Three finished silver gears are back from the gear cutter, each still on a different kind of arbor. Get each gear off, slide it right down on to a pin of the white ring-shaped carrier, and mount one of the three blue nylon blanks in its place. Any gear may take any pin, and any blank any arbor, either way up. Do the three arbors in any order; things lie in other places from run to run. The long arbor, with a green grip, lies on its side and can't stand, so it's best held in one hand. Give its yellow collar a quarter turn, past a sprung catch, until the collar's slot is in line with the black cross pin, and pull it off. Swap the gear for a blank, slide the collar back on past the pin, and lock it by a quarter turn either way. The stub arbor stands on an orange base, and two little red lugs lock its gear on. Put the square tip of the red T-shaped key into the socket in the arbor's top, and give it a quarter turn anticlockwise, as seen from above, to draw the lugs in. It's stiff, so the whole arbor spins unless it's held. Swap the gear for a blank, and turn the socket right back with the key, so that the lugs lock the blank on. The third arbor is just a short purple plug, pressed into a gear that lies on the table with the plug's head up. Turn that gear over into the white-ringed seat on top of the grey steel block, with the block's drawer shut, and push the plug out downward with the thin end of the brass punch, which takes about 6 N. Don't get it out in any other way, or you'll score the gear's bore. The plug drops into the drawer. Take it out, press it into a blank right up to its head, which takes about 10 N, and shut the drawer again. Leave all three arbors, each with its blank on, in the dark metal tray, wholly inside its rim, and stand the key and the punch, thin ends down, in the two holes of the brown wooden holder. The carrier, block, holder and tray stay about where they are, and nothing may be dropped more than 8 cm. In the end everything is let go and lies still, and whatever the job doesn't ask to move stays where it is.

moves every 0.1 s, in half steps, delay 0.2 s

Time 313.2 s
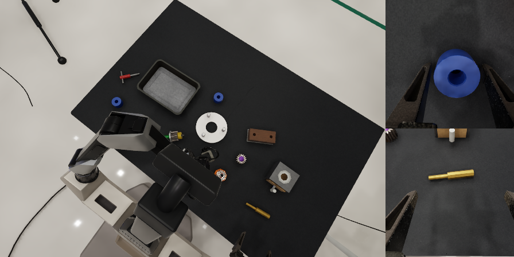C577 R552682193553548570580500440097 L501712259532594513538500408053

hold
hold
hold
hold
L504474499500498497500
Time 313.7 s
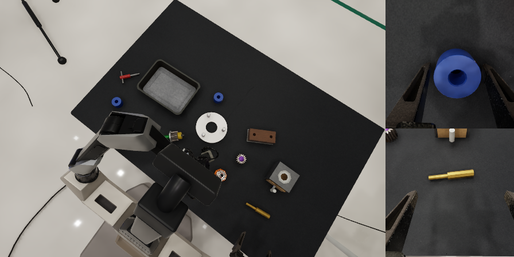C577 R552682193553548570580500440097 L501713259532594513538500408055

L512448499499498496500
L506438501
L498440507500502497500
L475444523502504499483
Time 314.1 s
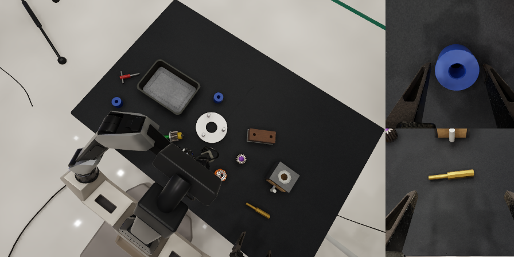C577 R552682193553548570580500440097 L501709259532594513538500408055

L467440537502506493483
L441434561502510489489
L418432581503514488500
L400460597505518486500
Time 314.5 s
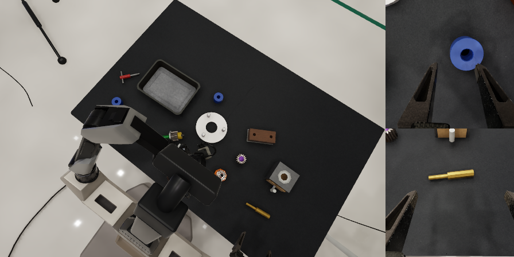C577 R552682193553548570580500440097 L496699263534593512533500406039

L395488600505520486500
L401530588504514489500
L419552572502510489500
L452548546502512489500
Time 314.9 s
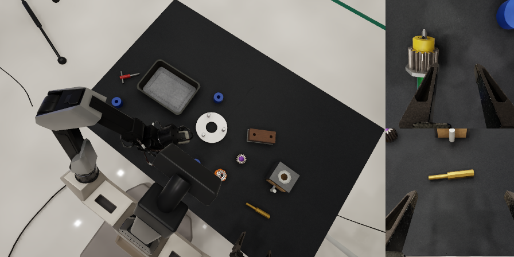C577 R552682193553548570580500440097 L479696279542590508517501401038

L474536529503512490500
L494516512500506493500
L496506508
hold
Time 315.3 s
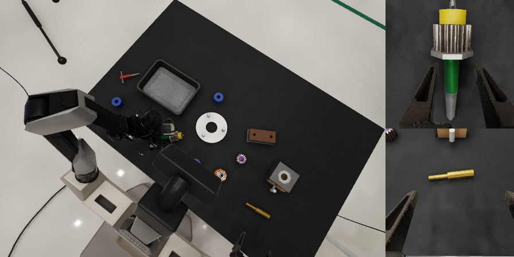C577 R552682193553548570580500440097 L471703287550587504507501400038

hold
hold
L493522498498500504500
L488542497498502507500
L492548496499502506500
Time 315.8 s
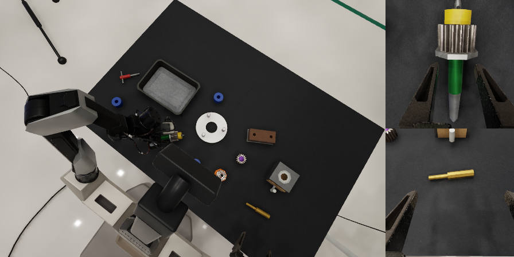C577 R552682193553548570580500440097 L470704288551586504508500400038

L499544498501502502500
L504528499
L502520499500500500500
L502508499499500498492
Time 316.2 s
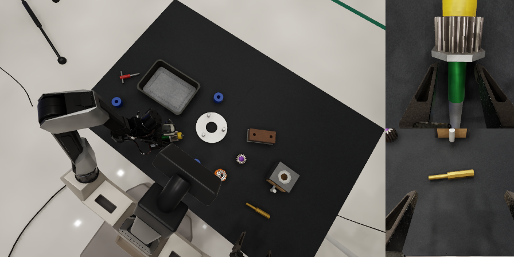C577 R552682193553548570580500440097 L470711288550587504507500400038

L500502500500500500492
L498500501500500500465
L501500502500500500468
L501500502500500500482
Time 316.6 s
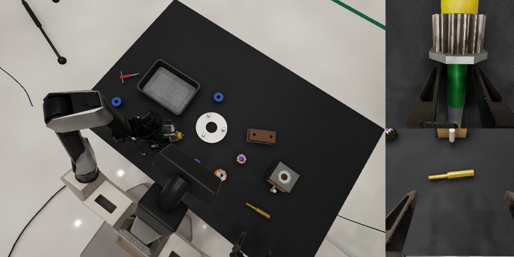C577 R552682193553548570580500440097 L470712288550586503507500400024

L500500500500500500482
L500500500500500500482
L504492502502500499490
L507482502502500496490
L504464499
L502446499500500500490
L511448502501500494490
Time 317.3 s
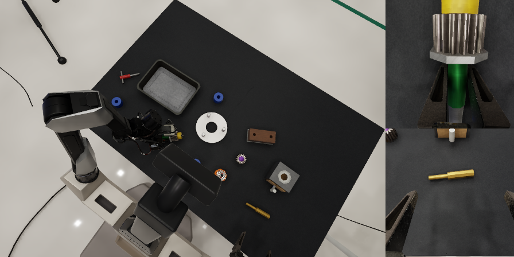C577 R552682193553548570580500440097 L469712287548587503507500400018

L522460509503498488490
L515480506503498490490
L511486502501498494490
L511486502500498493490
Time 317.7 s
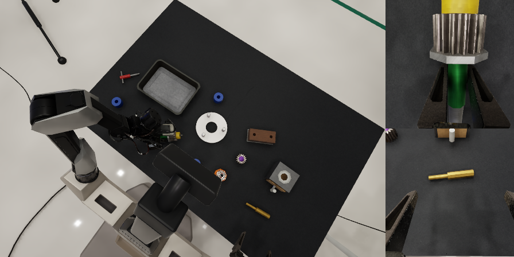C577 R552682193553548570580500440097 L468707287547588503506500400018

L511486502500500493490
L511488504501500494490
L505494504
L504496502
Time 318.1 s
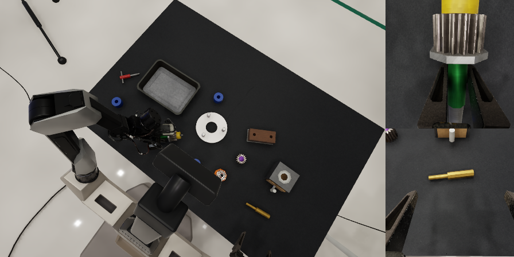C577 R552682193553548570580500440097 L469706287549587503506500400018

hold
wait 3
R498494524492484503491 L500486500
R496488548484470505491 L500474500
R491472589476450508483 L504472505501504492490
